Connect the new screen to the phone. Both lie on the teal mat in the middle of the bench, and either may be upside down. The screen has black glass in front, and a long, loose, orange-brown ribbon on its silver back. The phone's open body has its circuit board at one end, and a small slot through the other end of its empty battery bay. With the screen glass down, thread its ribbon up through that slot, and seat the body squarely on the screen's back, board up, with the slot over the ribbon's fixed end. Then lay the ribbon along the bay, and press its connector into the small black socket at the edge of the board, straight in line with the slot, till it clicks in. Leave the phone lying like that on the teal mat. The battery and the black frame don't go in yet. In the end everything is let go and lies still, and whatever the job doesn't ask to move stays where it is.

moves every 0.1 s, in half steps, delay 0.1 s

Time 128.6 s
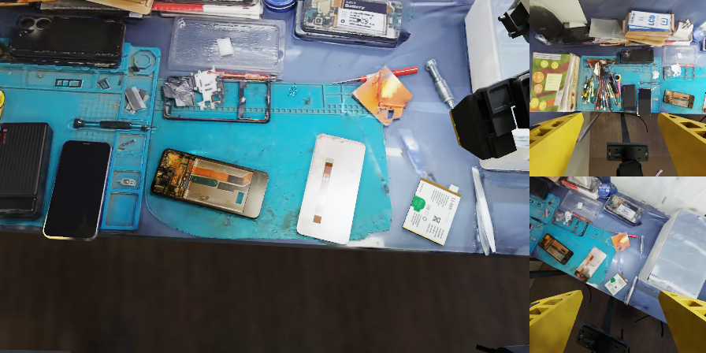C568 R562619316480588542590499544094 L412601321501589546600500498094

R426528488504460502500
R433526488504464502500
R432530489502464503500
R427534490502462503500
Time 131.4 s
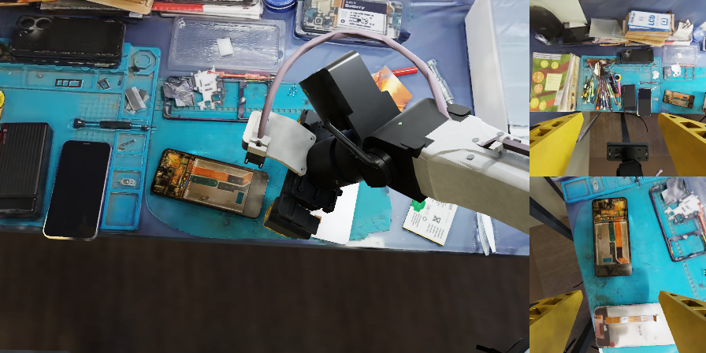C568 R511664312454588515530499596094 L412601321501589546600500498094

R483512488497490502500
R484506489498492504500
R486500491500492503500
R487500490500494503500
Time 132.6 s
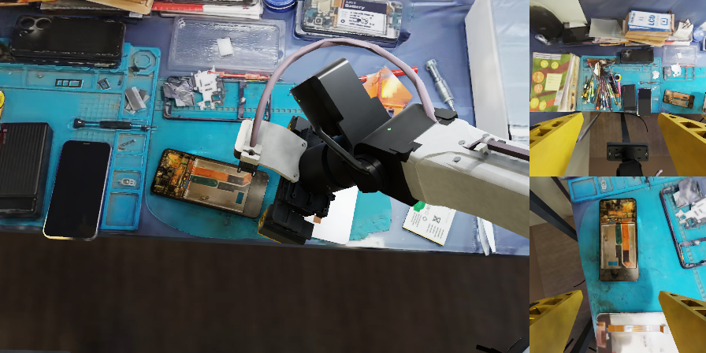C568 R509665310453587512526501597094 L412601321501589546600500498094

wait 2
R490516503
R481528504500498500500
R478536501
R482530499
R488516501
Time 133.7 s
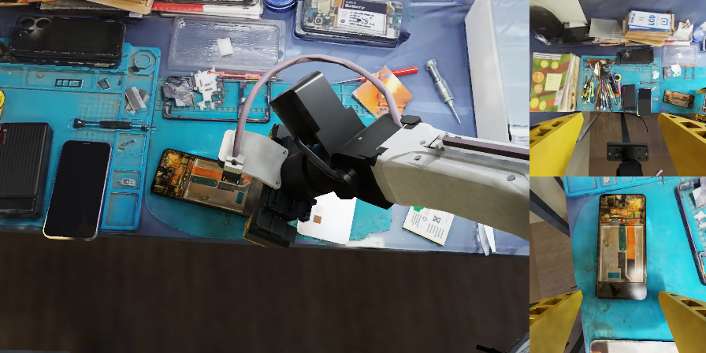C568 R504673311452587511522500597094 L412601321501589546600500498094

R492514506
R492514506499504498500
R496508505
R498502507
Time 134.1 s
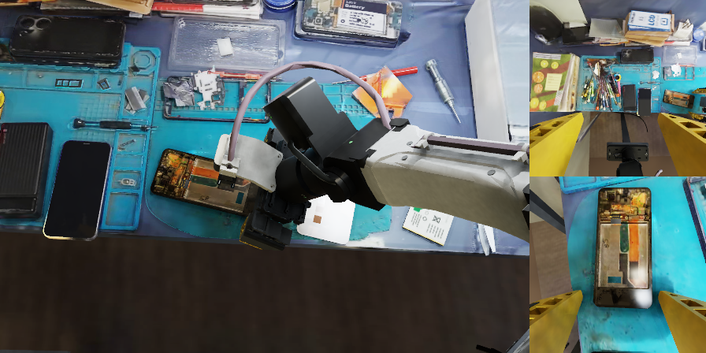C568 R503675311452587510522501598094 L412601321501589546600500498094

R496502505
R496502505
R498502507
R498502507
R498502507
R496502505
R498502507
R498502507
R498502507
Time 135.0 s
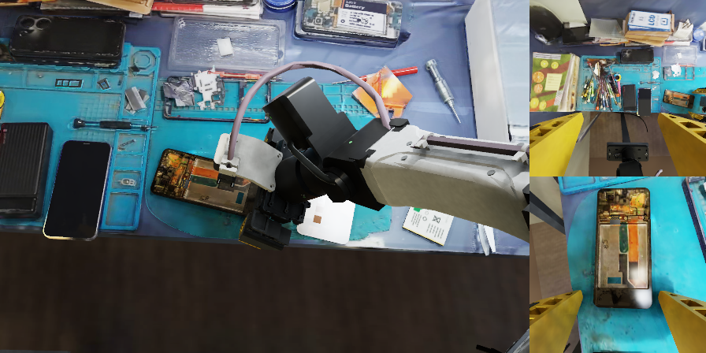C568 R503675311452587510523501597094 L412601321501589546600500498094

R499502506
R499502506
R499502506
R499502506500502497492 L527512500498502501492
R499502506502502499492 L556524501497504500492
R498502501500500500484 L553520500498502501484
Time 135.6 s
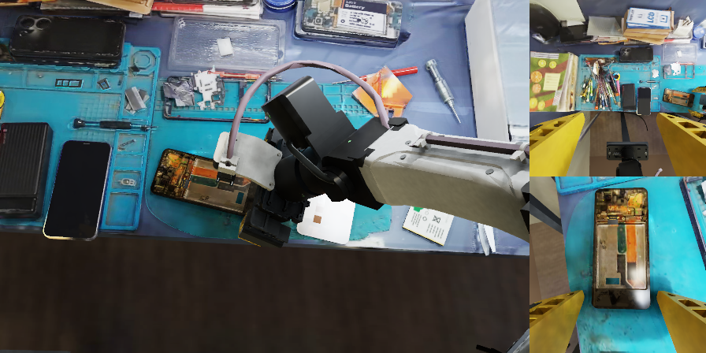C568 R503675312453587512524500597087 L416604321503590543600499494087

R499502498498500501484 L552512499501496502484
R499500496497498500484 L559512498504494502484
R501500494497498500487 L549508498506494501484
R501500494497498500490 L549512498503494500484
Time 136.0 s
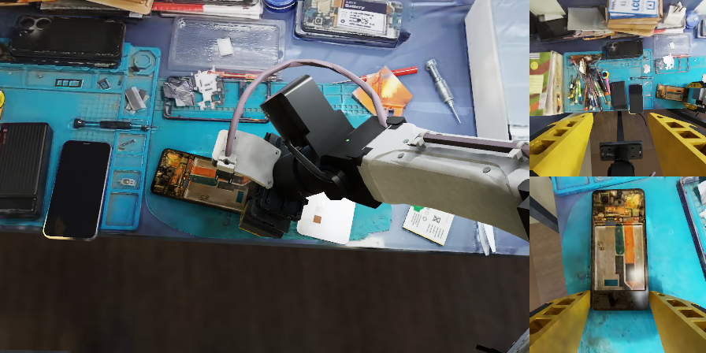C568 R503675312453587512524500597069 L427609321504592540600499491062

R501500494497498500492 L554514499504494502484
R501500494498498501492 L547510499504496502484
R500492497 L548514501503494500485
R502484496498500501490 L556518505503494500492
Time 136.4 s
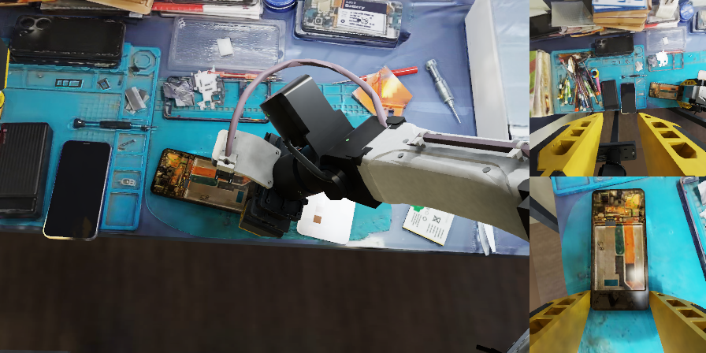C568 R503675312453587512524500597069 L436612320504592539599500490037

R500482497 L549518505
R509466496501506502490 L552522506498494501500
R518450494501512502490 L558526507500494503500
R519448496504512502490 L550522507
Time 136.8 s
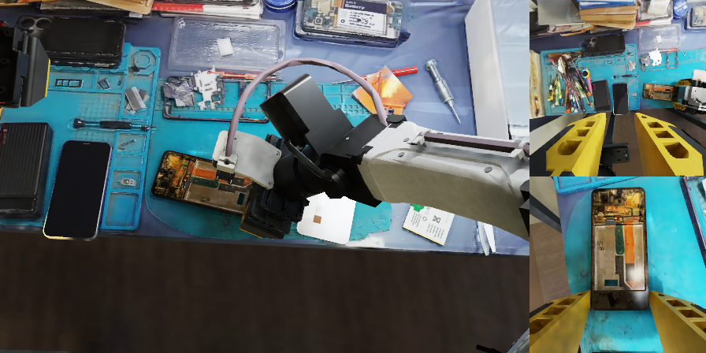C568 R504674310455589508525504597069 L447616320504592538599500487035

R529434498509522506490 L552524506498494501500
R542424499511532504490 L559524508500496500500
R540430503511530504490 L552520509
R546430508514538505490 L554520509500496500500
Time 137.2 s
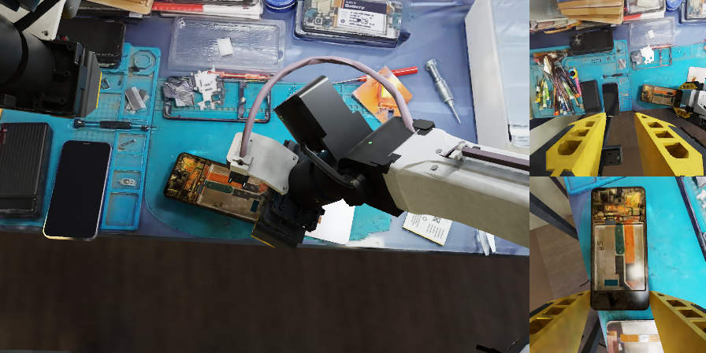C568 R509667307456589512534505594069 L457621320505593535599500486035

R561436501511544502490 L560524507501496502500
R560446503510540500490 L556520511
R559444508512544503490 L560516510503498500500
R566448505512548503490 L564514512502498499500
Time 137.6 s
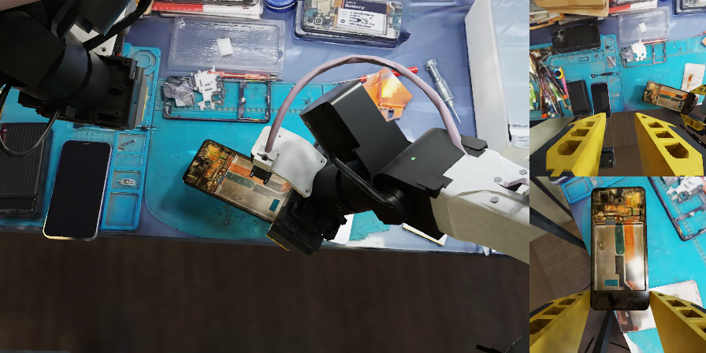C568 R515660304458589519548504588069 L465626319503595532599502485035

R562458503511544502490 L560508513
R564458509514546502490 L565506516505498496500
R570464507513550500490 L573502517506498495500
R566470508512546499490 L566498518508498494500
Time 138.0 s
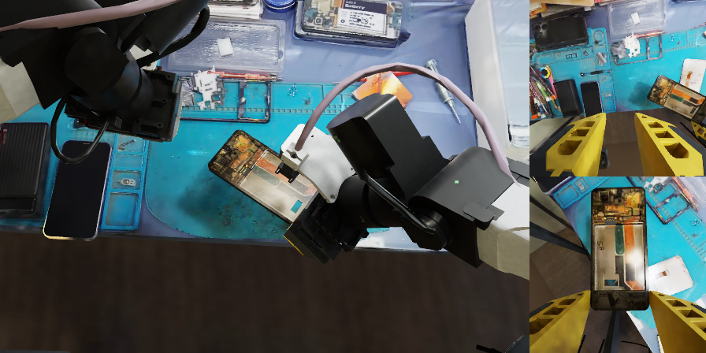C568 R523656300463589525563504578069 L475631319502596529599503483035

R566470511513548500490 L569506515505498496500
R572474506513552500490 L574506515505498496500
R566478505513546500490 L566502515506500495500
R568474507514548502490 L568510514505500496500
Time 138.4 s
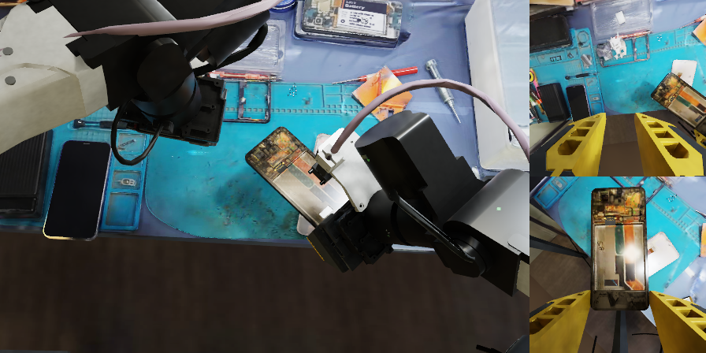C568 R531654298469589532576503565069 L486636319502596527598504481035

R575476506513552500490 L575510516505500494500
R568478507513546500490 L568506517505500494500
R566476508513548500490 L567514512
R574478505513552500490 L575518513504500495500
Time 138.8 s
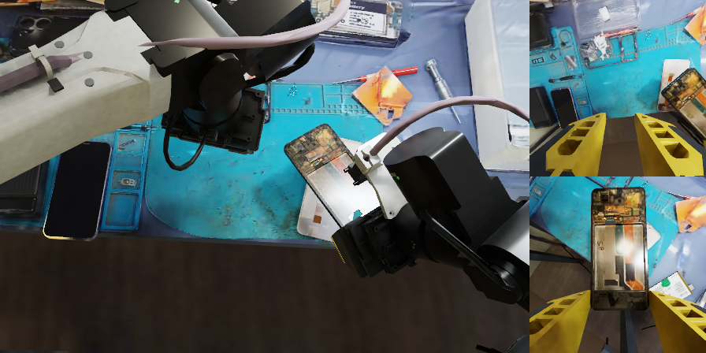C568 R539652295476590537587503550069 L494640320502597526598504480035

R566480505514546499490 L567512512504500495500
R568478507516548501490 L566524511
R574478502514550499490 L570528513504500495500
R568482504513544498490 L564520512505500494500
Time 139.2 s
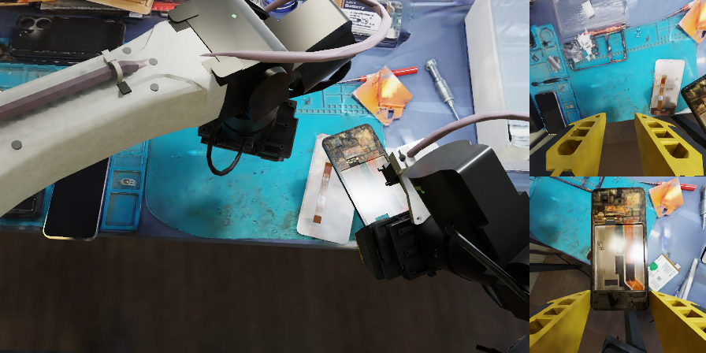C568 R547651292484590540595502533069 L504646320502597525598504479035

R568480504516548498490 L564528509504500495500
R576480501513550498490 L570530510502500493500
R568480504516546498490 L564522512504500492500
R566480505516546498490 L563528507
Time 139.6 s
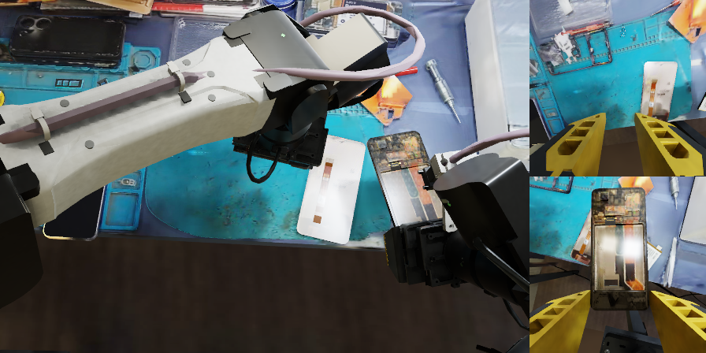C568 R555649290493590543599501514069 L512653320502597524597504478035

R565482503515544496490 L563526507502500493500
R567480502515544496490 L566524511502500493500
R550480507516534498490 L548516507
R544480509518530497490 L542512506
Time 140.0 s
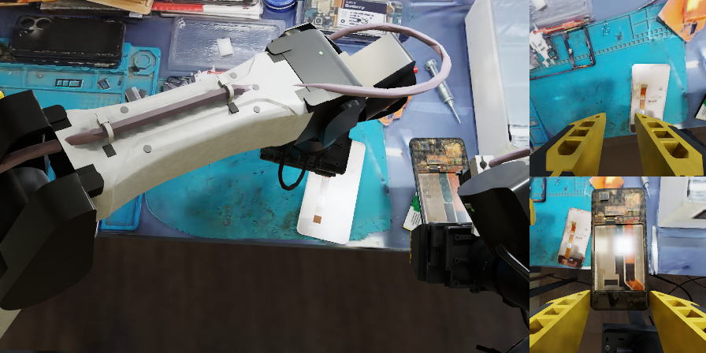C568 R562648288500590543600500498069 L519659320501597524597504478035

R543480507516528498490 L539506505502500493500
R543480507515528496490 L542508506502500493500
R542480509516526495490 L537510502
R537478509516522495490 L534508502
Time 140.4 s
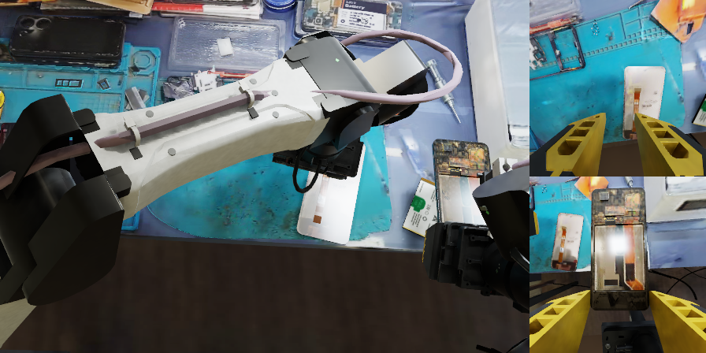C568 R565648287504590543599501489069 L523662321502597524597503478035

R536478511516522495490 L532506503
R536478511516520495490 L532504503501502494500
R534476512518520497490 L530504503
R534476512518518497490 L528504501
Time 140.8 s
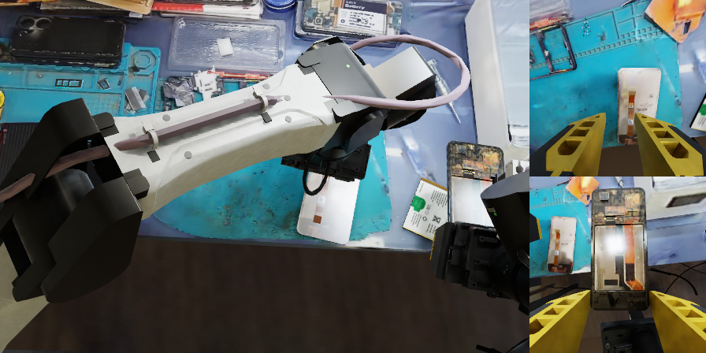C568 R568648286506590543599501484069 L525664321503597524597503477035

R527478512516516495490 L523500500
R522478513516512495490 L520498500
R521480514516510495490 L516496501
R521478514516510495490 L514496499
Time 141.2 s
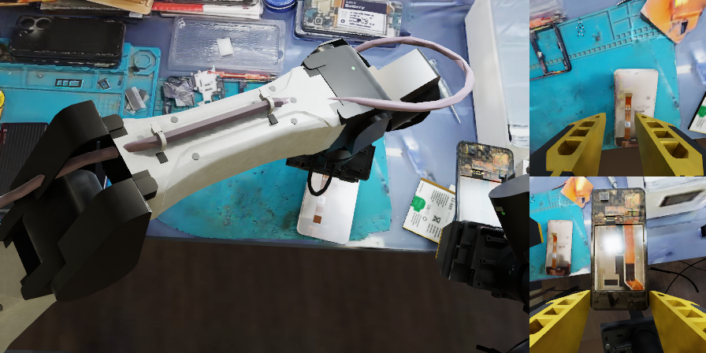C568 R569647286507590543598501481069 L526664321503597524597502477035

R520478513516510495490 L514496499
R517482512514508495490 L514496499
R513486510509506496490 L512498499
R508490507506504498490 L507500500
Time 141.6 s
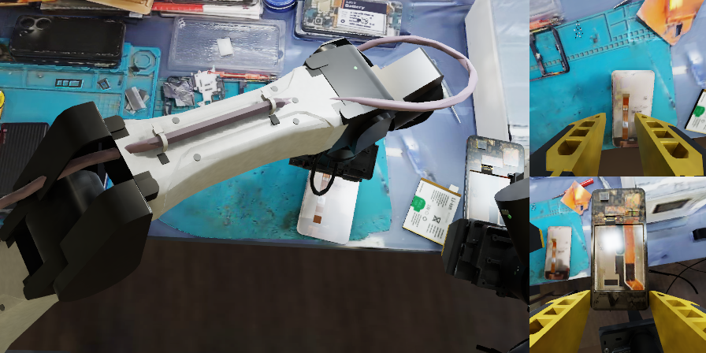C568 R571646287511588547598499478069 L528664321504597524597501477035

R502492506
R499494506
R498494504
R497496502
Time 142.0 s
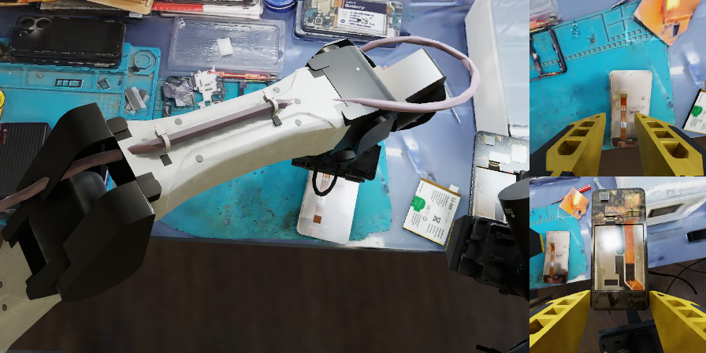C568 R572645287512587548597499477069 L528664321505597524597501477035

hold
hold
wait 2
L505516506500500500493
L508530511500500500493
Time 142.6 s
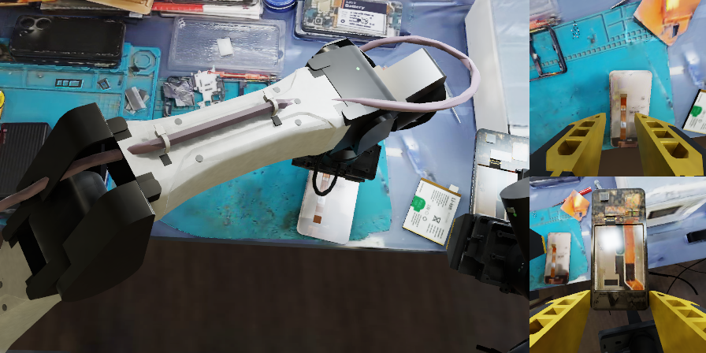C568 R572645288512587549597500477069 L528664321505597524597501477032

L508538514
L509536516500502500500
L508520514
L509512516
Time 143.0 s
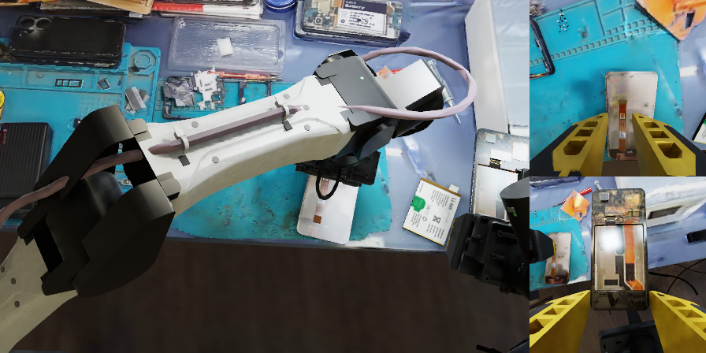C568 R572645288512587549597500477069 L529671322503597523597503477029

L509510516
L508512514
L507516512
L505518514
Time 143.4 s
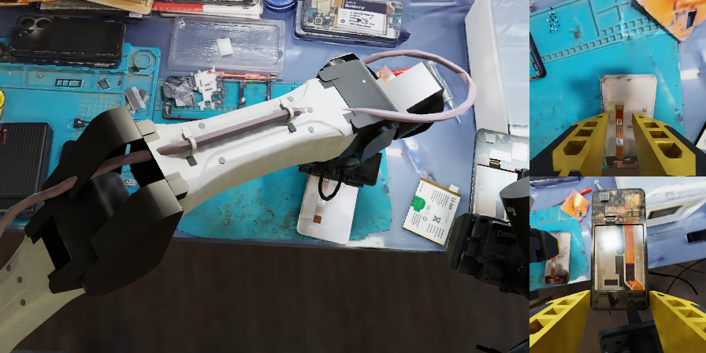C568 R572645288512587548597500477069 L531672322504597523597502477029

L505516514
L502510513
L502502513
L501502512
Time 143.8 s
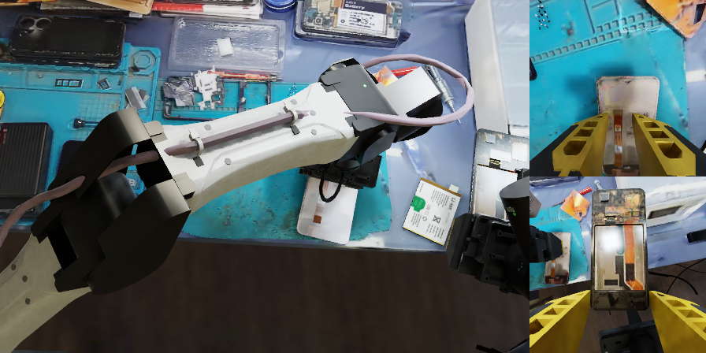C568 R572645288512587548597500477069 L531674323504597523597502476029

L501502512
L501502512
L501502512
L499500508
L498500507
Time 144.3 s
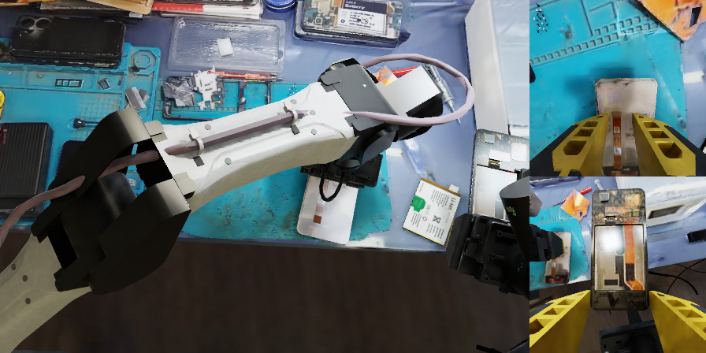C568 R571645288512587548597500477069 L531674323505597524597501475029

L498502504
hold
hold
hold
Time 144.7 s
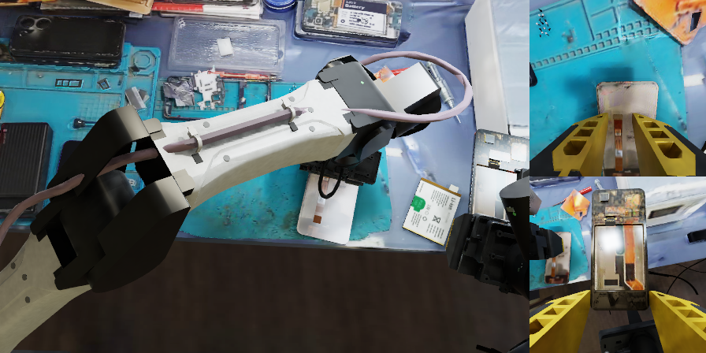C568 R571645288512587548597500477069 L531674324505597524597501475029

L499500498500500500495
L497500500500500500495
L497500500500500500494
L496502498500500503494
L496502498500500503494
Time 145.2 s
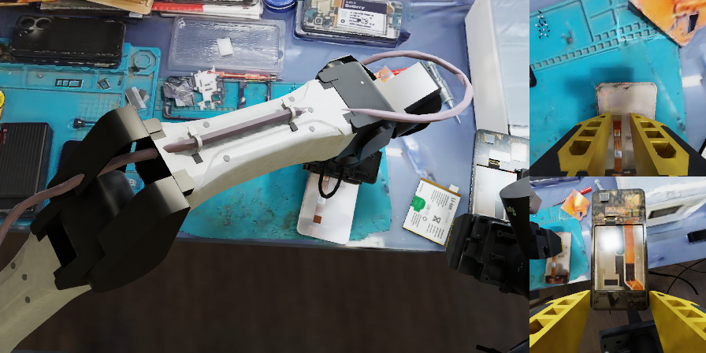C568 R571645288512587548597500477069 L532674324505597524597501475020

L496502498498500501494
L496502498498500501494
L496502498500500503494
L496502498498500501495
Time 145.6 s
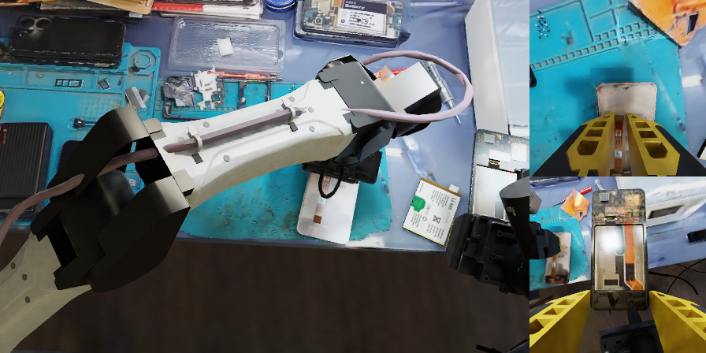C568 R571645288512587548597500477069 L532674324505597524597501475012

hold
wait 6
L499494498506500501500
L499488498512500499500
L495474496524500495500
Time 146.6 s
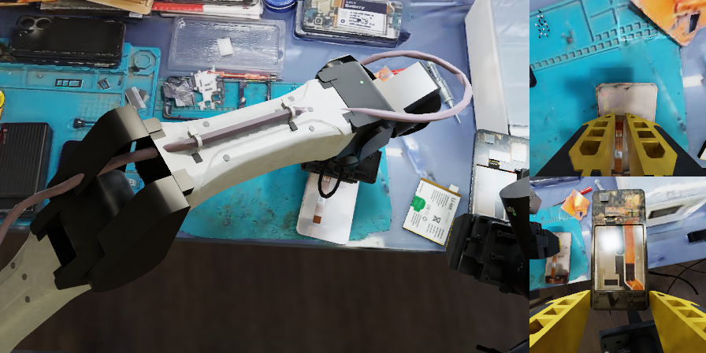C568 R571645288512587548597500477069 L532674324506597524597500475012

L493458498535500493500
L489444496544498495500
L491432492548498494500
L496420485550496490500
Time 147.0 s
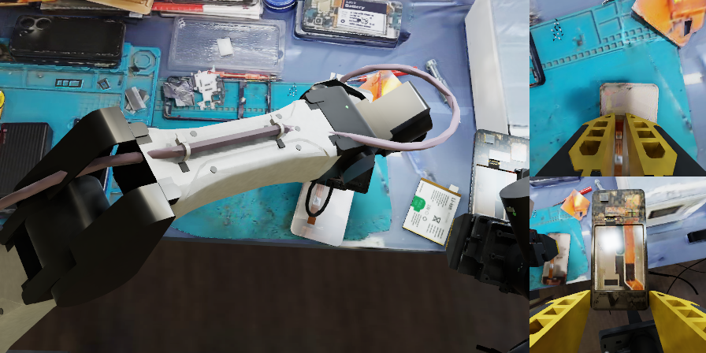C568 R571645288512587548597500477069 L529674323508592539597503474012

L500408487552496486500
L501404484554496482500
L500406483554494482500
L496412478552494483500
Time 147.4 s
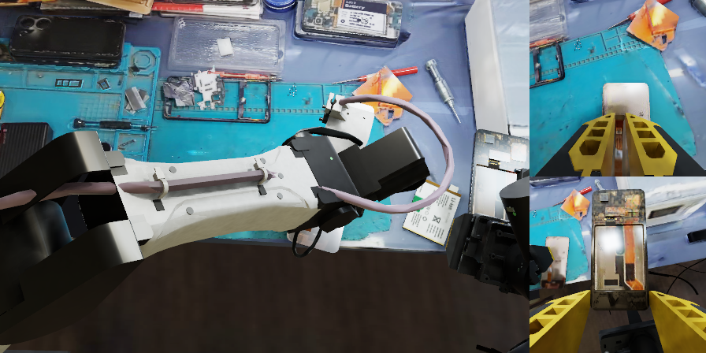C568 R571645288512587548597500477069 L528668319514580559596504473012

L494418475552494483500
L492424473548494484500
L494428475544494485500
L496432481539494485500
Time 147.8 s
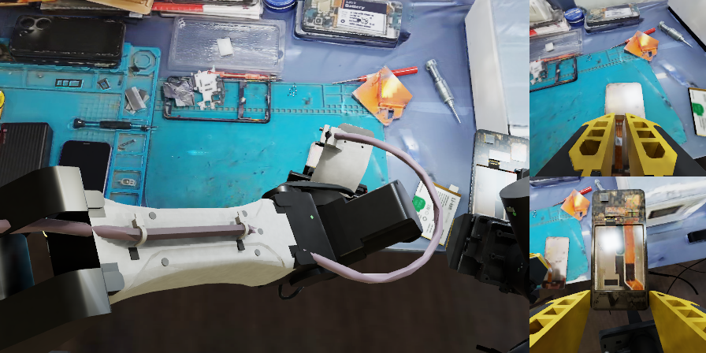C568 R571645288512587548597500477069 L527663314518565574596504473012

L497438490529494488500
L498440491524494489500
L500440490525496486500
L499442486526496485500
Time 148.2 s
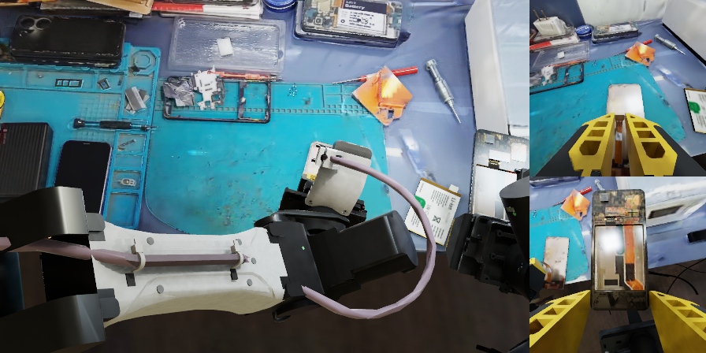C568 R571645288512587548597500477069 L526662312518556581597505475011

L500444483526498488500
L501444482526498488500
L500446487522498489500
L501446492514498489500
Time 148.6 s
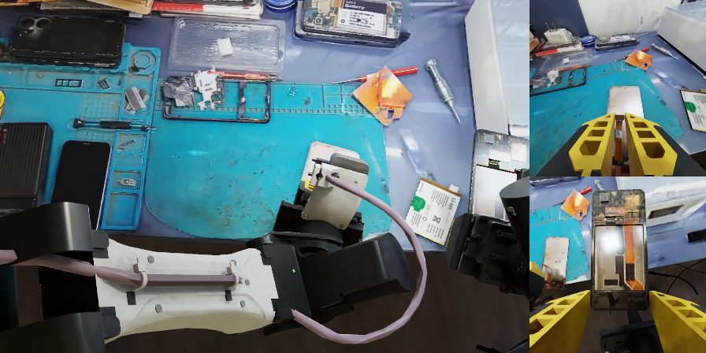C568 R571645288512587548597500477069 L526661310519549585597506475011

L502448496512498489500
L505448496509498488500
L505452496509498488500
L505452496509498488500
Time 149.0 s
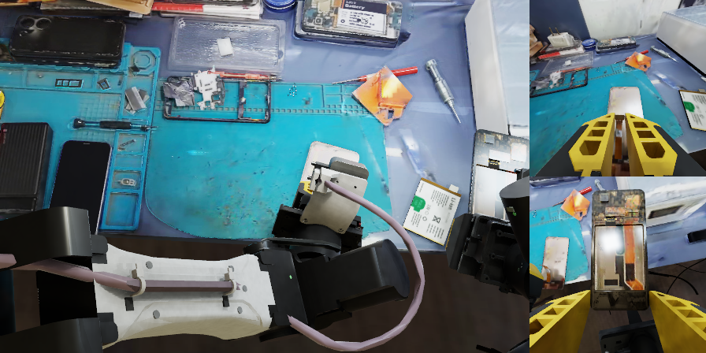C568 R571645288512587548597500477069 L526659310520547586597506475011

L505458496508498491500
L506472498505498494500
L503488500
L503496500
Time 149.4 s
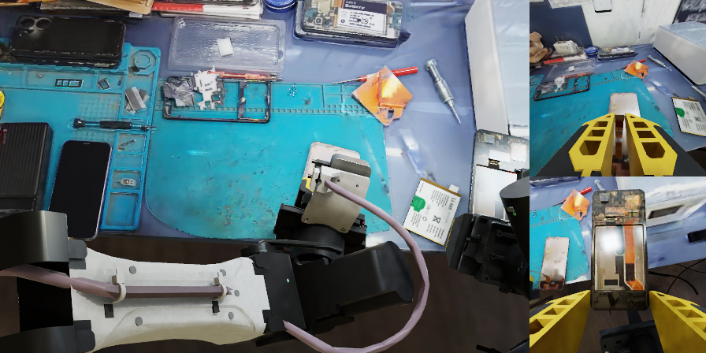C568 R571645288512587548597500477069 L526655309520544588597503476011

L503496500
L503498500
L504498499
L504498499
L504498499
L504498499
L503498500
L503498500
L503498500
L503498500
L503498500
L503498500
L503498500
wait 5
L501500502500500500517
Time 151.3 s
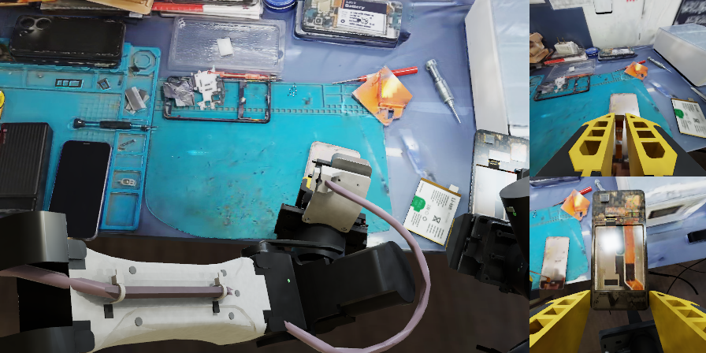C568 R571645288512587548597500477069 L526654309520543588597503476011

L500500500500500500517
L500502500500500500510
hold
hold
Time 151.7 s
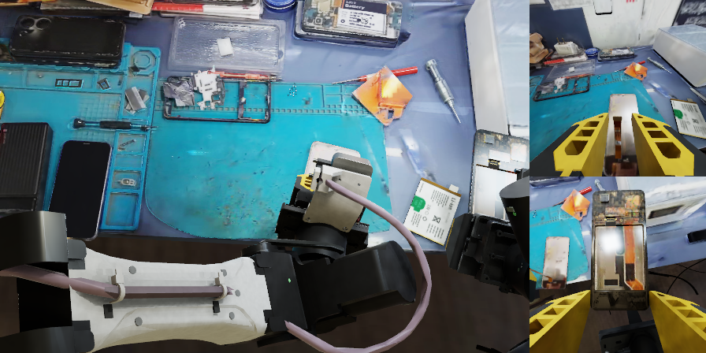C568 R571645288512587548597500477069 L526654309521543588597502476028

hold
L496498491
L492494483
R491502502 L476484475497500502500
